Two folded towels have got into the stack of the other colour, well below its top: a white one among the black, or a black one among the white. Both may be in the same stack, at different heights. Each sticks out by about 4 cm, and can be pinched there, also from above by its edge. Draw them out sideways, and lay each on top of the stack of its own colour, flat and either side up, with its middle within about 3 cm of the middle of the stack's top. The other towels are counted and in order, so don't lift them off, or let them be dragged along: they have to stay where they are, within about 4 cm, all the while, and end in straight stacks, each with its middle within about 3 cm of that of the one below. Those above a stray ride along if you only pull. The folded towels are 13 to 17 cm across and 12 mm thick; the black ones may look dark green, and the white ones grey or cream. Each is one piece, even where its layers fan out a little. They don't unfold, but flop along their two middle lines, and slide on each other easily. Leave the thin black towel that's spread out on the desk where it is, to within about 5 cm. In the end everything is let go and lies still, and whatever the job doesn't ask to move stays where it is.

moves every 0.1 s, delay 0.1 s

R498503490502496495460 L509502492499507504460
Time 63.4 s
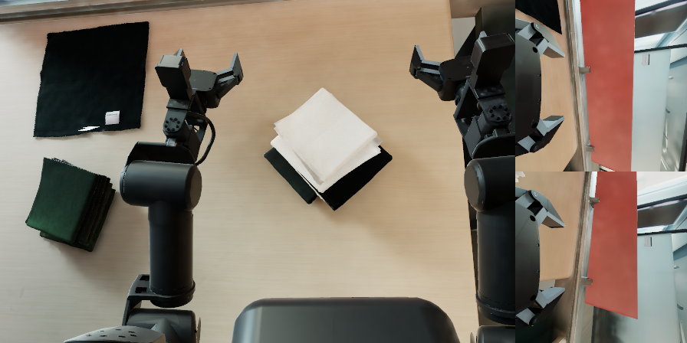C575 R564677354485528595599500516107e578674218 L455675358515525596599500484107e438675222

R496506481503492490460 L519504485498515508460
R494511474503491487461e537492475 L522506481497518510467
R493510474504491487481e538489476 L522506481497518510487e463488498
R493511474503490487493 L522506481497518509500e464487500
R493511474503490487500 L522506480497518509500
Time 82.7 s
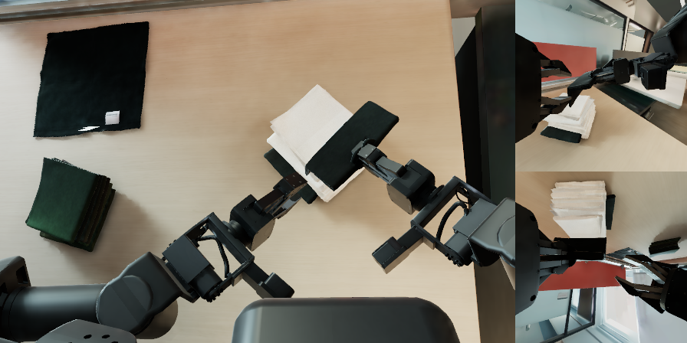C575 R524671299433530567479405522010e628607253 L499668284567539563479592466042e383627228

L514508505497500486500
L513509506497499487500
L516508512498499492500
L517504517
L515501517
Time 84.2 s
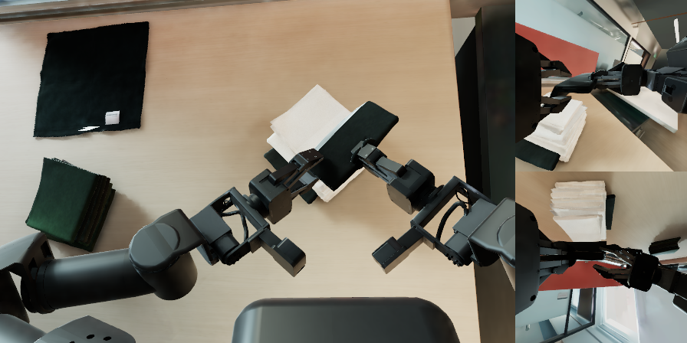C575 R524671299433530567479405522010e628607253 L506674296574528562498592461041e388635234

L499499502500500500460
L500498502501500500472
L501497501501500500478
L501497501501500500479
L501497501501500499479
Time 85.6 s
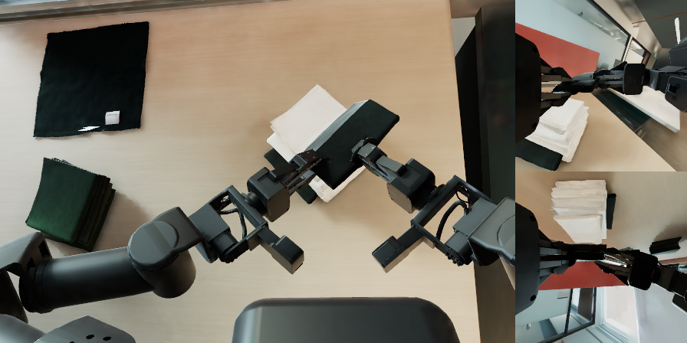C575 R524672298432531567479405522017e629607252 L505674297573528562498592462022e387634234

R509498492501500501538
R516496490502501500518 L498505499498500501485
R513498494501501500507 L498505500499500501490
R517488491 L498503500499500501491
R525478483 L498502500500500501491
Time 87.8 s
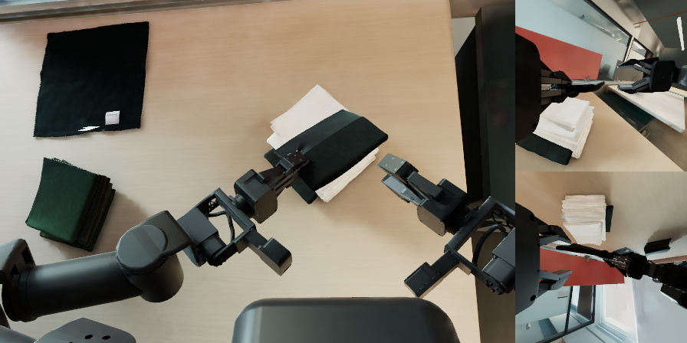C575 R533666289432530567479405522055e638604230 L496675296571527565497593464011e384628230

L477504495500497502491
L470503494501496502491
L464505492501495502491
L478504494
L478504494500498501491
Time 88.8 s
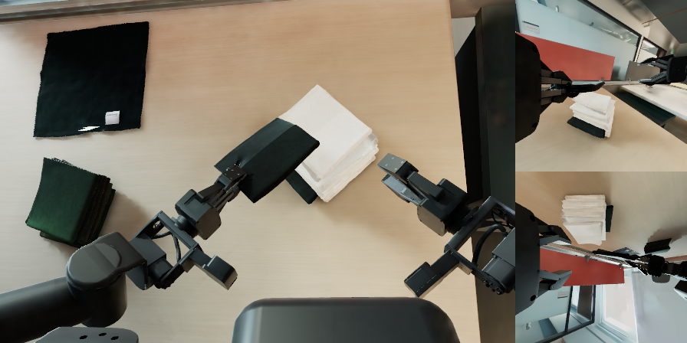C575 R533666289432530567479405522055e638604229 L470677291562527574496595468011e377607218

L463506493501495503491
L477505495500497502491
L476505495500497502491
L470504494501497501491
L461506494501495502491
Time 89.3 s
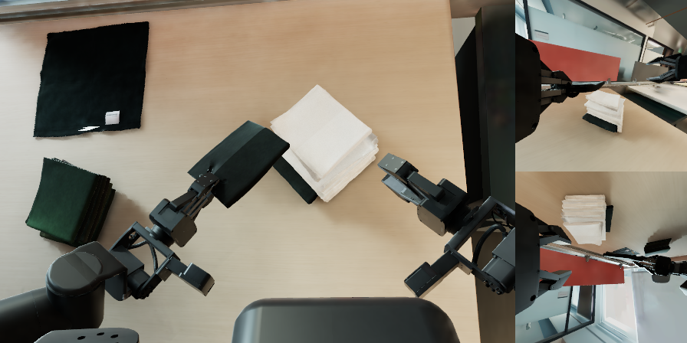C575 R533666289432530567479405522055e638604229 L456678289557526578496596471010e377599214

L476504496500497502491
L477504495500497502491e501488501
L470504494502496501491e501486501
L462507493501495503491
L476505495500497502491
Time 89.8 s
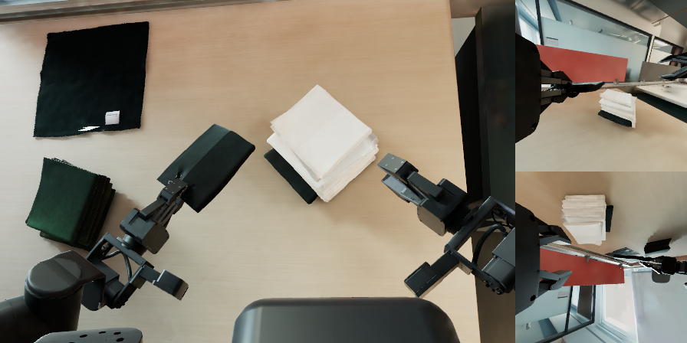C575 R533666289432530567479405522055e638604229 L441679287550525583495596474010e377592212

L476504495500497502491
L470503494501496502491
L462505493501495503491
L476504495500497501491
L475504495501497501491
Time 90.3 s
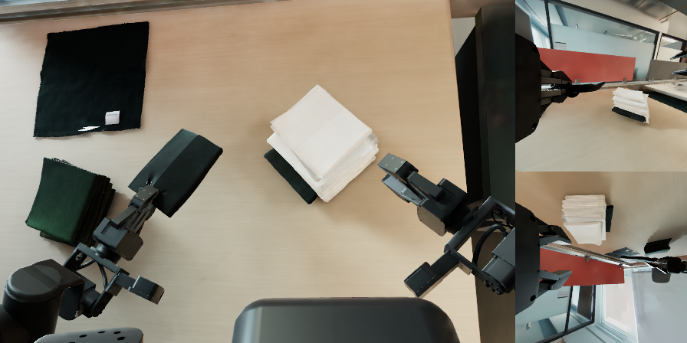C575 R533666289432530567479405522055e638604229 L426680285544525586493597475010e378588210

L469504494502496502491
L462506493501495503491
L476504495500497501491
L475504495500497502491
L469504495501496502491
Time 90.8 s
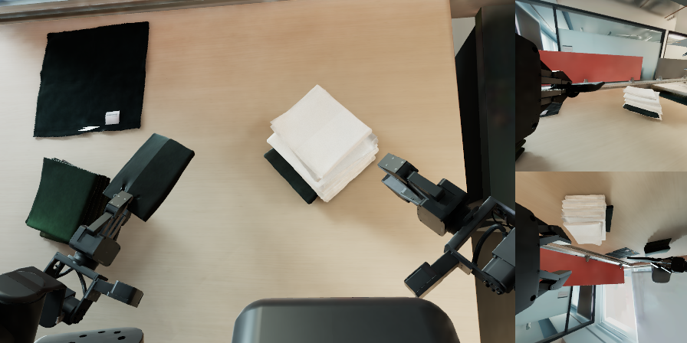C575 R533666289432530567479405522055e638604229 L413682283539523589492597478010e378587210

L462505493501495502491
L476503495501497501491
L476504495501497502491
L470504495501496502491
L463505493501495502491
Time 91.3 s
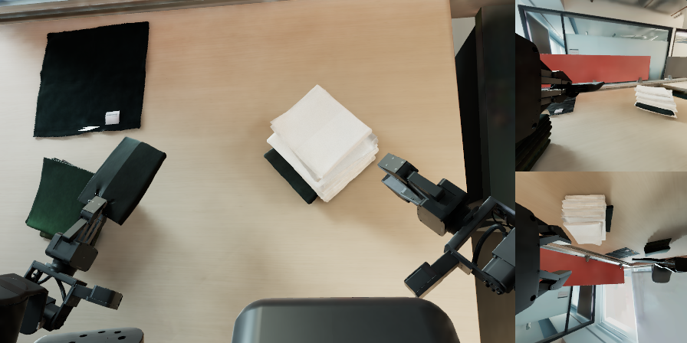C575 R533666289432530567479405522055e638604229 L398683280533522592491598480010e378587210

L477504495501497501491
L477505495501497501491
L471504495501496501491
L463505494501496503491e499507506
L477504496501497502491
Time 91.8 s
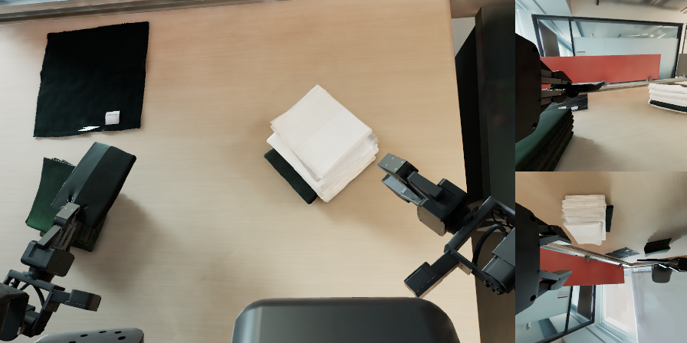C575 R533666289432530567479405522055e638604229 L382684278526520594489598482010e378589210

L477505496501497501491
L470504495501496501491
L465505493501496503491
L477503495501497502491
L482504496
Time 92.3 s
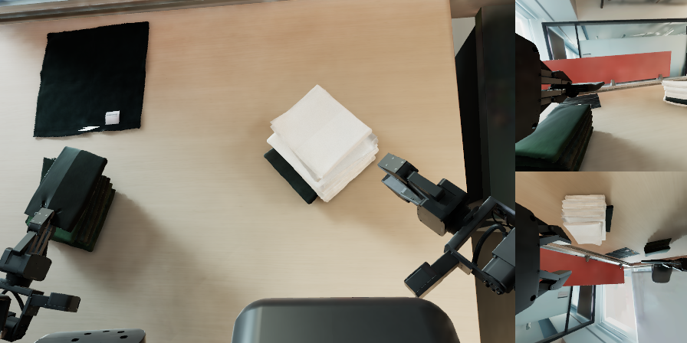C575 R533666289432530567479405522055e638604229 L368685276520518596487598484010e377593212

L482503497501498501491
L482503497501497501491
L486503497
L489503497500499501491
L491502498
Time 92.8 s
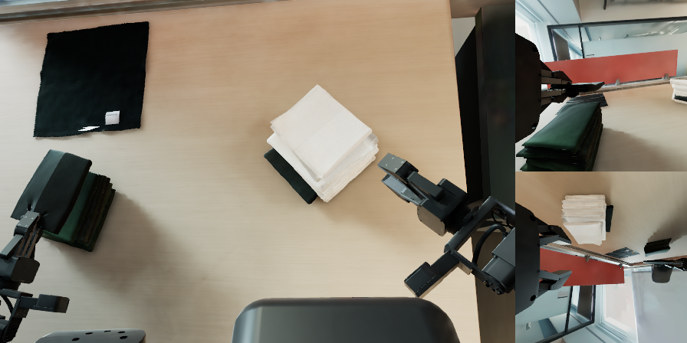C575 R533666289432530567479405522055e638604229 L360686275517517597487598485010e377597212

L492502498500498500491
L492502498
L493502498500499500491
L493502498
L496502499
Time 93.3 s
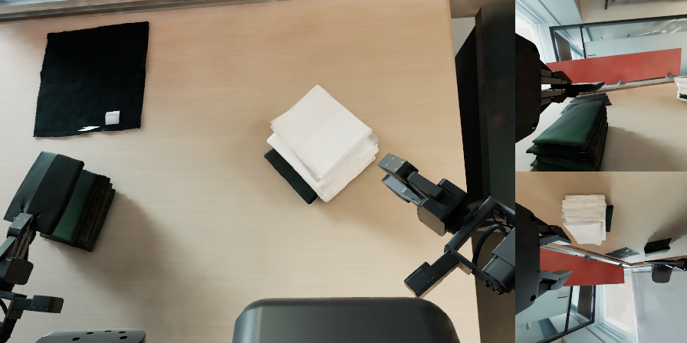C575 R533666289432530567479405522055e638604229 L356686274515517597486598486010e377598213

L498502499
hold
hold
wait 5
L497515501500500498491
L493529502500500496491
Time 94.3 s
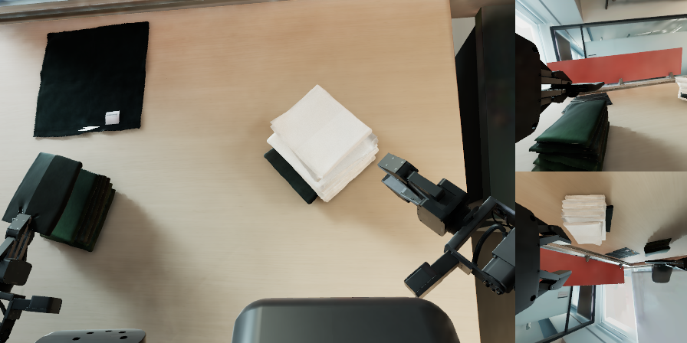C575 R533666289432530567479405522055e638604229 L355687274515516598487598485010e377601213

L495529501500501496491
L493523501500501497491
L493521501499501498491
L495520501499501498491
L495515500500500498491
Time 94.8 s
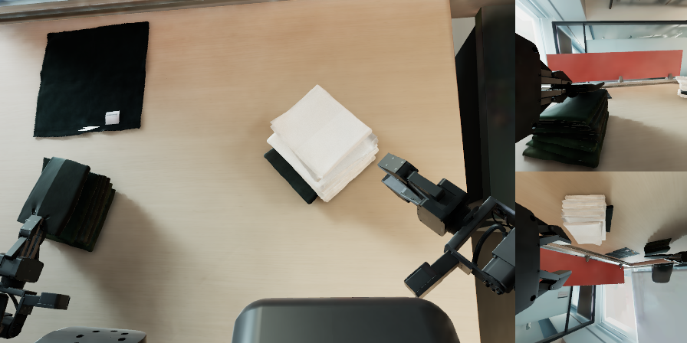C575 R533666289432530567479405522055e638604229 L352700275517516597493599485010e379617216

L496511500
L499510500500500499491
L500508500
L500508500499501499491
L500508499
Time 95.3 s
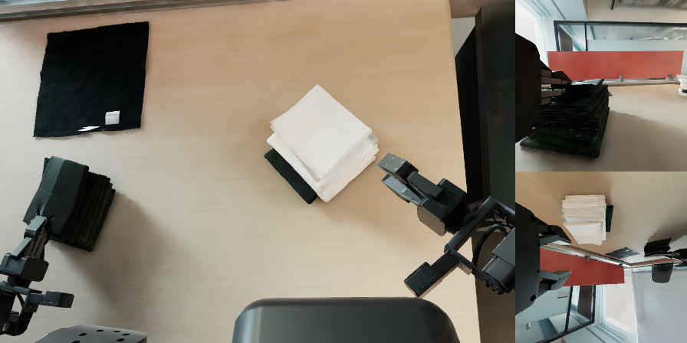C575 R533666289432530567479405522055e638604229 L351705275518515597496599486010e381627218

L500509499499501499491
L501509499
L501507499
L501504499
L501502499
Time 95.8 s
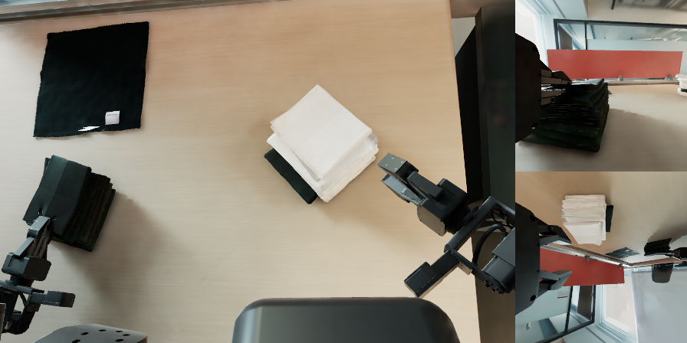C575 R533666289432530567479405522055e638604229 L351707275518515597497599486010e383632219

L501502499
L501502499
L501502499
L501502499
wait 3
L501498499500500499517
L500495499500500499517
L498494494498501501517
L495492490496502502508
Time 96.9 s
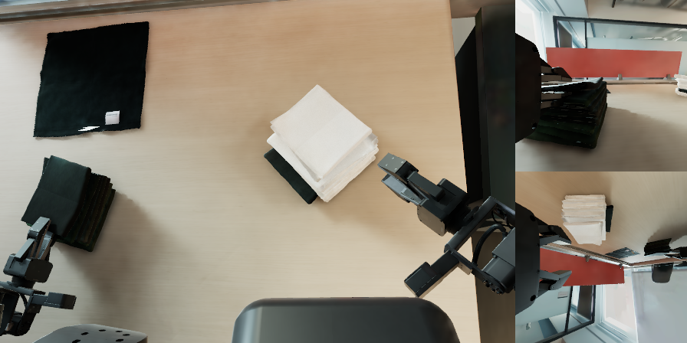C575 R533666289432530567479405522055e638604229 L352708273520517597497598483026e382629218

L495491483494502501500
L494490479494502501500
L499480480495502502516
L505470485496502502515
L518460494496502501525
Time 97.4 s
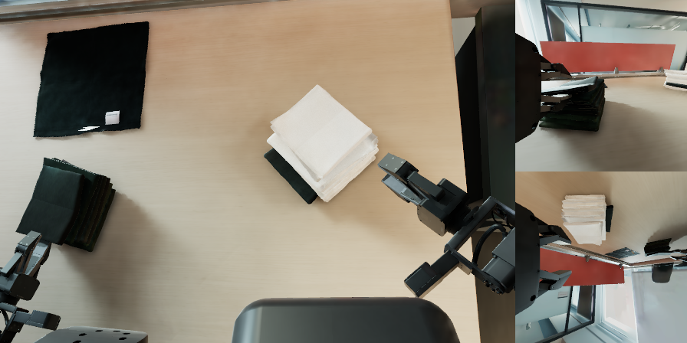C575 R533666289432530567479405522055e638604229 L351703264523528593493596472038e379618215

L531457503497502501518
L522470506500501500511
L508487505
L501497504
L499496504
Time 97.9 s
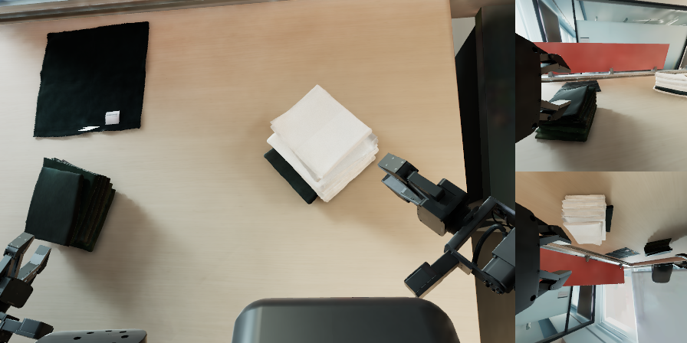C575 R533666289432530567479405522055e638604229 L360692263525534591492594467059e377596212

L499496504
L498497502
L499498501
hold
hold
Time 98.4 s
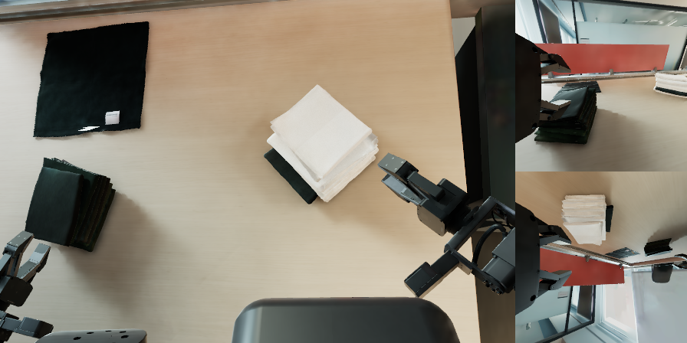C575 R533666289432530567479405522055e638604229 L360691264525533591492595469059e377597212

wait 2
L490511497498498500460
L480522494495497501460
L484521493495498501460
L482521493494498501470
L478526492493497501483
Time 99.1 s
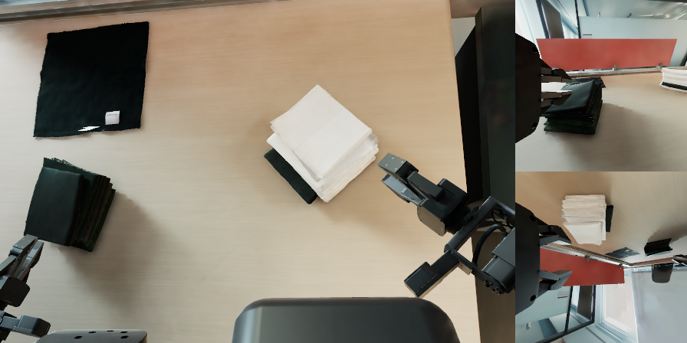C575 R533666289432530567479405522055e638604229 L353697263521537590492593464011e377603213

L484522493495498501500
L484521492495498501500
L478525491493498501500
L483522492494499501500
L493518500497499501500
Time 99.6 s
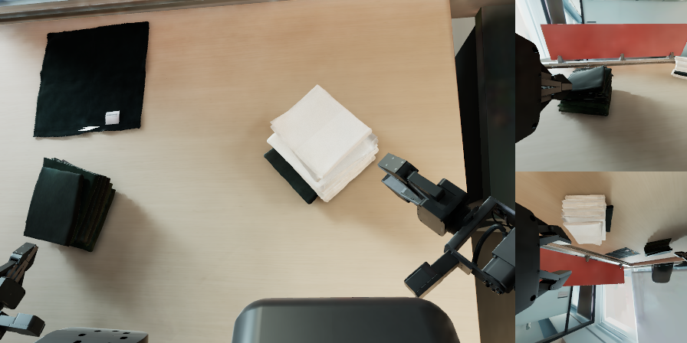C575 R533666289432530567479405522055e638604229 L343708260517546587492589455000e378616215

L498517506
L506512511
L509505515
L509499517
L510499517
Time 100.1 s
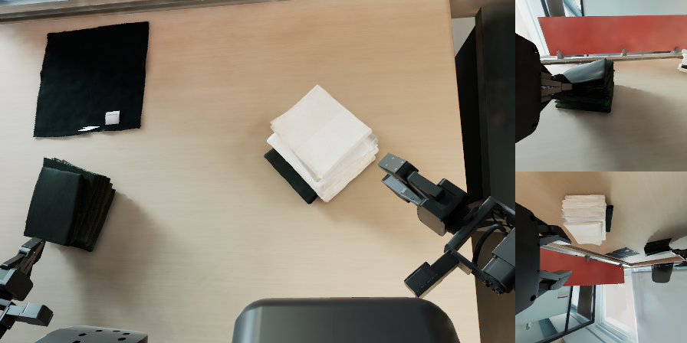C575 R533666290432530567479405522055e638604229 L344713264516548587492588453000e379621216

L507500510
L503500504
L501497494
L501493487
L506473485499501500520
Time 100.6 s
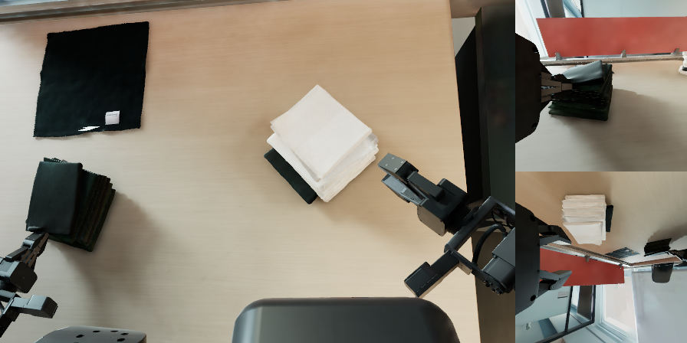C575 R533666290432530567479405522055e638604229 L346711267516546587492589454000e379616216

L513457488499501500520
L508467495500500500516
L506491499500500499505
L504502500
L502501500
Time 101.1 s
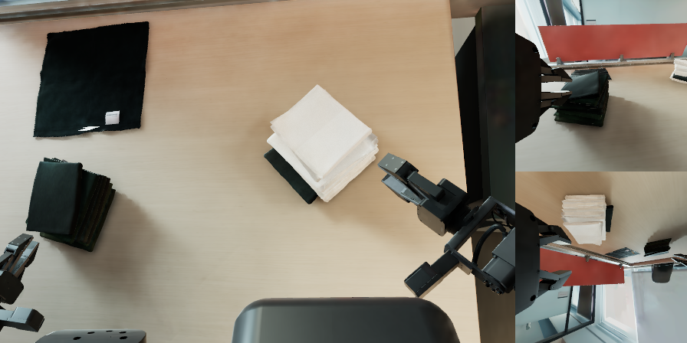C575 R533666290432530567479405522055e638604229 L349700263516547587492588454020e377601213

L501501500
L501501499
hold
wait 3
R495504501496500498511 L515499501500502500530
R491509502493499496511 L530497502500504500530
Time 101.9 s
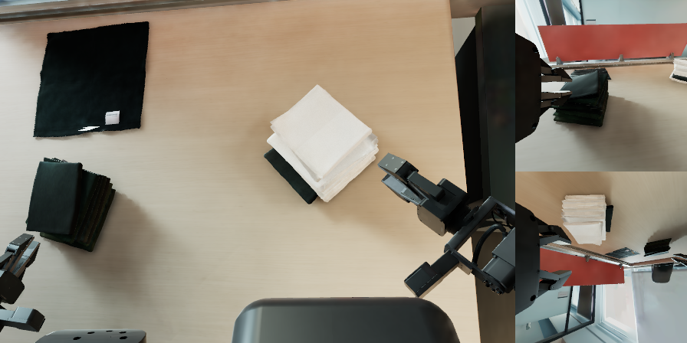C575 R533666290432531567479405523056e638604231 L350700263517547586491588453025e377601213

R485508500492497495508 L537494504501505499521
R491504500495498497500 L523495504501503499506
R490503500496498498500 L522496504501503500500
R489508501493498496500 L529495504501504500500
R486508501492497496500 L538494504501505499500
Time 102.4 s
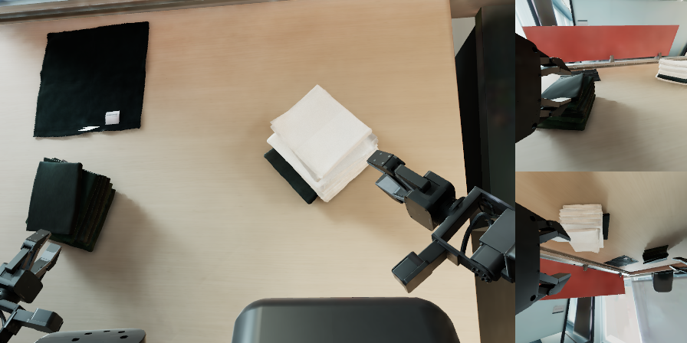C575 R529670291434544561472410534066e635601241 L364698264523547585488588455050e377594211

R491504500496498498500 L523496503
R491505501495499497500 L522497503500503500500
R489509501492499496500 L529497504500504500500
R486507502493498496500 L537496506501505499500
R492505502496498497500 L523497504
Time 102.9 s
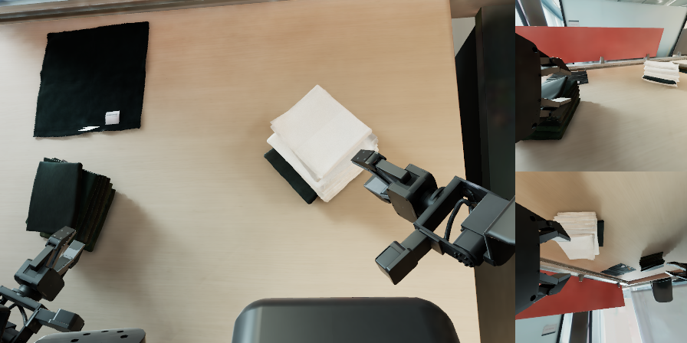C575 R524674292436555553466417544066e630599250 L379697265529547583485588456050e378589210

R491505502495498497500 L522498505500503499500
R490509502492499496500 L529500506500504500500
R486508503493498496500 L537500508501505499500
R491505501496498498500 L523500505
R491505501495498498500 L522501506501503500500
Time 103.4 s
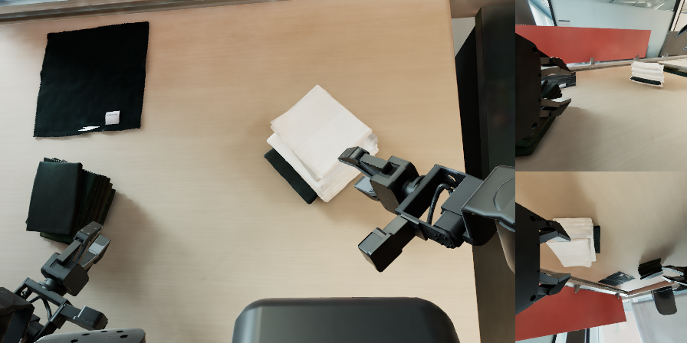C575 R520677293438565545460425552066e625598258 L393697268535546581483589457050e378587210

R490509501492499496500 L529504508501504500500
R487508504493498495500 L538504510501505499500
R491505502496498497500 L523502506500503499500
R491505502495499498500 L522502507500503499500
R490509500492499496500 L528505509500504500500
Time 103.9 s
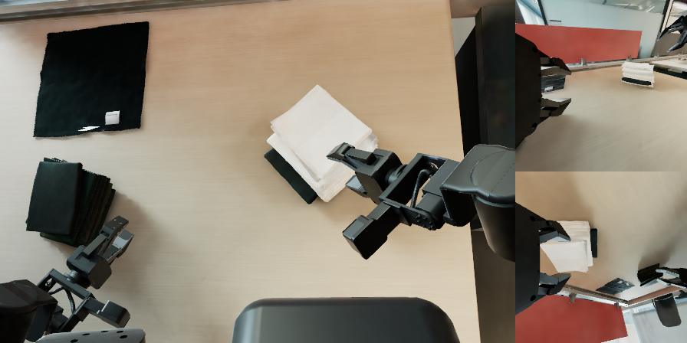C575 R516681294442573536454434559066e620598265 L406699270540546579480589459050e378589211

R486509502492498496500 L538506511501505499500
R491505501496498498500 L523503507501503499500
R492505502495499497500 L522503507501503499500
R490508501492499496500 L528506509501504500500
R486508503492498496500 L538506511501505499500
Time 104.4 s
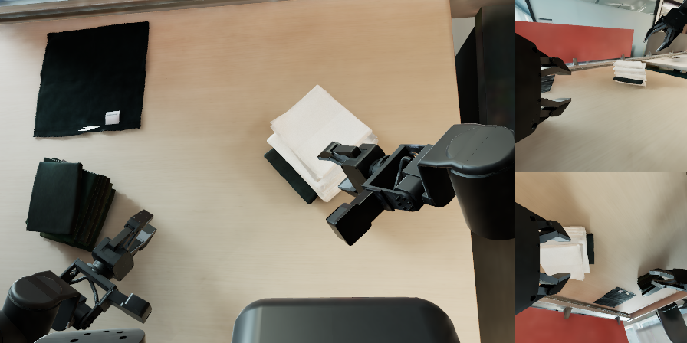C575 R512684295446580525449445566066e614598270 L419702274546546576477589461050e377594212

R491506501495498498500 L523503507500503499500
R491506502496499498500 L522503507501503499500
R490509501493499496500 L528506509501504500500
R486509502491498495500 L537506511500505499500
R491505502495499497500 L522502507500503499500
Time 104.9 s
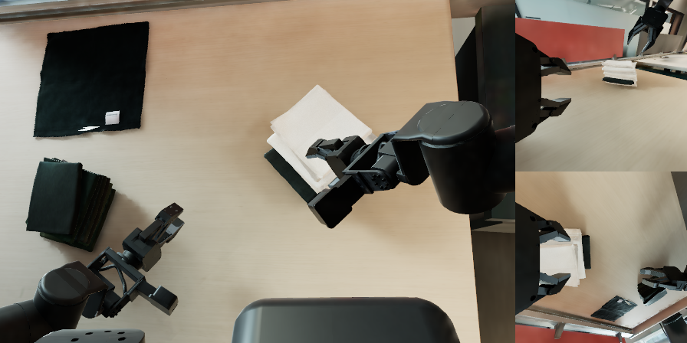C575 R507688296451586514444457571066e606599276 L434705278551545573474589463050e377602215

R491506502496499498500 L522502507501503499500
R490509500492498496500 L529506509501504500500
R487510501491498496500 L538506511501505499500
R491505502496499498500 L522503507501503499500
R491507501495499497500 L521502507501503499500
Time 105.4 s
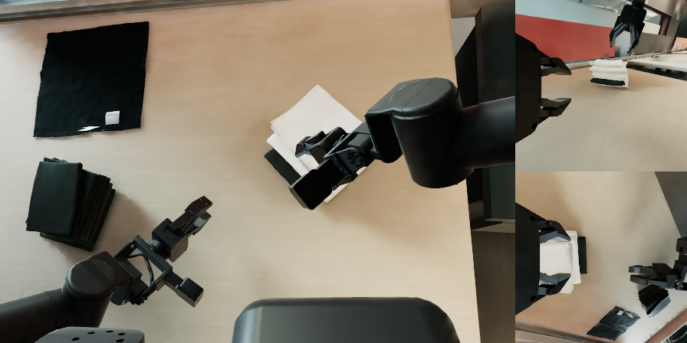C575 R502691297456590503440469574066e598600280 L447708281556544570472590465050e377610217

R489509500492498496500 L528506509500504500500
R486509502492498496500 L536506512501505499500
R492506501495499498500 L521503508501503499500
R491506501495499498500 L520503508501503499500
R490509501492499496500 L528506509500504500500
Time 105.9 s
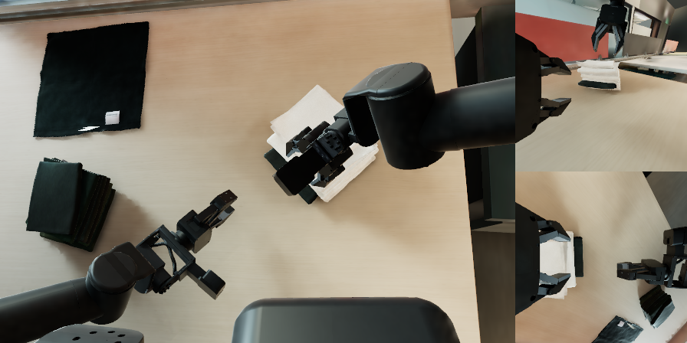C575 R498695298462592492437481575066e591602284 L460710285561544566471590468050e379619220

R487509501492499496500 L534505510500505499500
R491506501495499497500 L521503507501503500500
R492505500496499498500 L516503506501502500500e505515500
R492505500496499498500 L516504506500502500500e506516499
R493506499496499498500 L516504504500502499500
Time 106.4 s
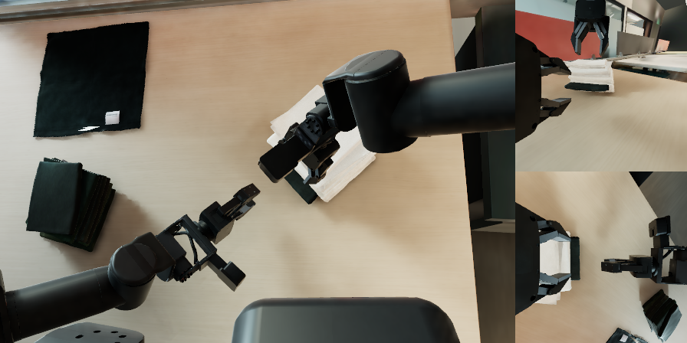C575 R495698299468593481435493576066e583604286 L472712288565543563469590470050e382628223

R494505499496499499500 L513504503
R495504499497500499500 L510503502500502500500
R496503499 L508502503
R496502498498499499500 L507502504
R496502499 L508502503500501500500
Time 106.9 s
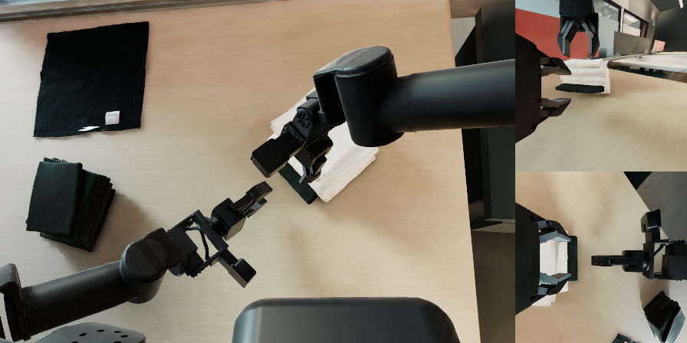C575 R493699299470593477435498576066e580607287 L478714290567543561468590471050e384633224

R495502499498500499500e497511500 L507501503
R496503498497500499500e497512499 L506501503500501500500
R496503498 L504501502
R498501499
R498500498
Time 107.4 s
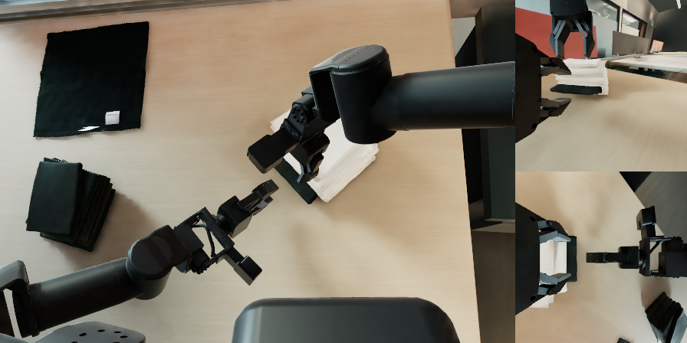C575 R492700300471592474435501576066e578609287 L480714290568543560468590471050e385635225

R498500498
R498500498
R499500498
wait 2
R497514498504500495500 L505512506502500497479
R495527498508500491500 L509525511505501495479
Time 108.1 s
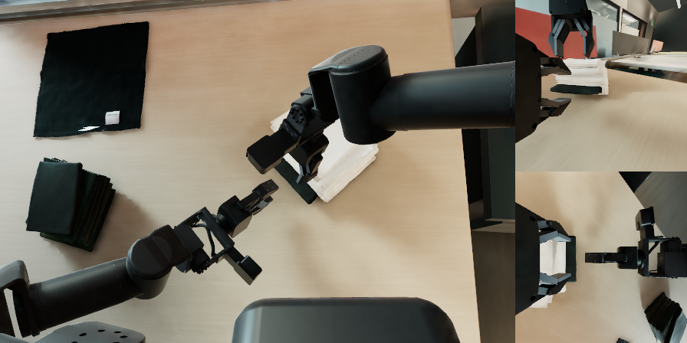C575 R491701300472593475435501576066e577610287 L481715291568542560469591472047e386636225

R495522495506499493500 L507521508503500496485
R498520498506500493500 L505514507501500498500
R498521501507500492500 L507510508501500498500
R497522497506499493500e483518497 L508509508
R499514500504500496500e494518497 L505505504
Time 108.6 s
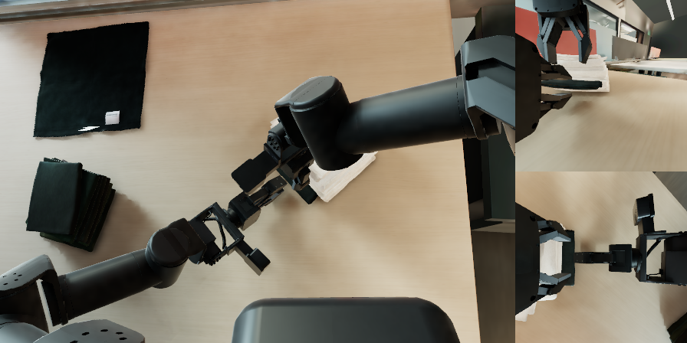C575 R489712299485598487434500576066e566612287 L485723296571535561474594477029e392644228

R500511499 L506502505
R501510502501501499500 L507502506
R503511503 L508500506
R502507501 L504500504
R503506503e505513497 L503500504
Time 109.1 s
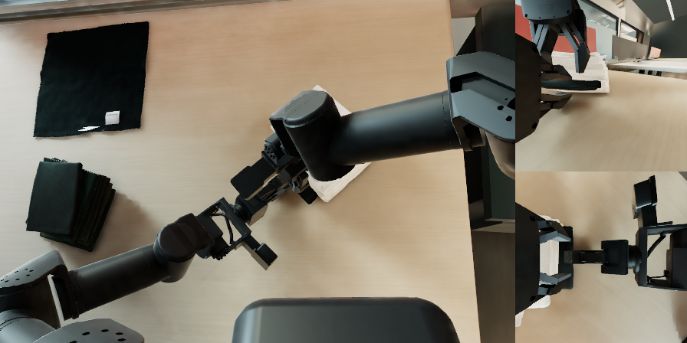C575 R489717299488599489435501576066e565618286 L488724298571535561474594477029e394647230

R503506503e506515496 L504501504
R503508501 L506500505
R503507503 L506499505
R503505504 L504499505
R503503503 L502500503
